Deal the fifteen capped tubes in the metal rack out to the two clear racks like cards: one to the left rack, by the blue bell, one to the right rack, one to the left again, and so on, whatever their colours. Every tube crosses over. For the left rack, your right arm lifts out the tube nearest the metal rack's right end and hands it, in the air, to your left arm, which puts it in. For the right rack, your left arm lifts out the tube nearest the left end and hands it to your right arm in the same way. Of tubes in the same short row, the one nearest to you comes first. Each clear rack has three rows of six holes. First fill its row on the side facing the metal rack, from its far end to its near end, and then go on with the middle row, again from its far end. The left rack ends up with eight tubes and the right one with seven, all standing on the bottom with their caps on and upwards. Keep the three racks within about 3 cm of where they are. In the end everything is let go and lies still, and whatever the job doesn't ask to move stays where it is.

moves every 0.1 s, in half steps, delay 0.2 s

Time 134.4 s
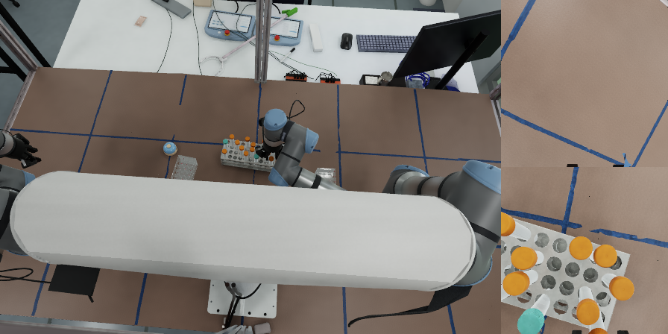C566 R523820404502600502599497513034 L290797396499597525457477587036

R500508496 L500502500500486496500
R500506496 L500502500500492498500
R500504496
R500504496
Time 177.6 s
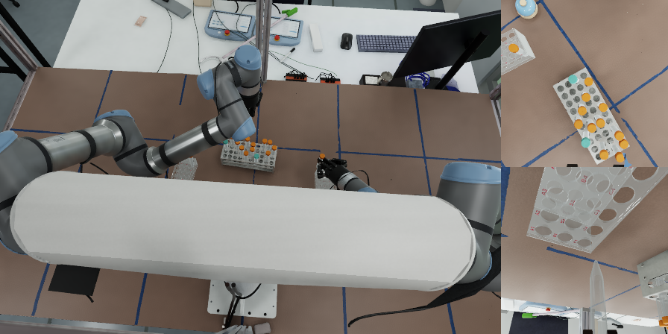C566 R575809397466555576408500460015 L500763417500600500564500577036

R506500496
hold
hold
hold
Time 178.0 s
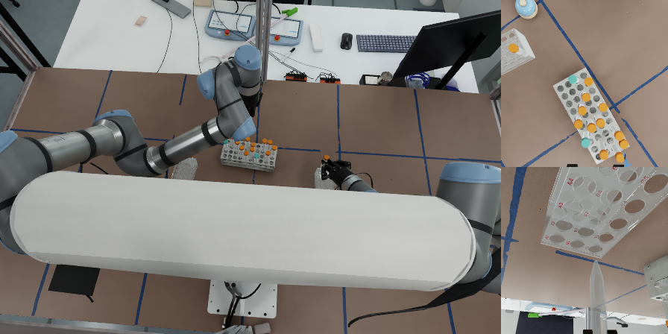C566 R577809396467555577408500461015 L500763417500600500564500577036

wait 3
R502510500 L498512498500490500500
R504520498498500502490 L496522496500478500500
R504530498 L494534494498470496500
R504538498 L492540495495464492500
R502542498 L493542492491464487500
R500542500 L493544492489464483500
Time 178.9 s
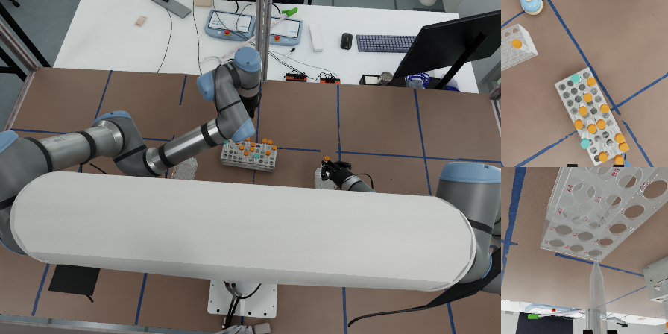C566 R577811396467555576408499461015 L499766417501600500557500583036

R500542500 L493544492488464479500
R500542500 L492542495488464475500
R500532500 L492530497491472481500
R500530500 L492528497490474479500
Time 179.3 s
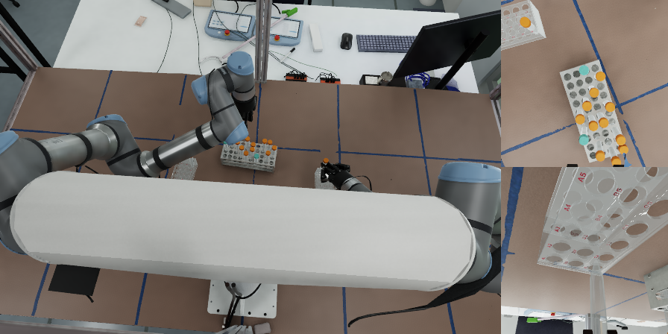C566 R577816396466555576408498461015 L499771415509600496543500590036

R502528500 L494526496492472479500
R502522502 L494518498493478483500
R502522502 L496518498494476480500
R500522502 L496518498494474478500
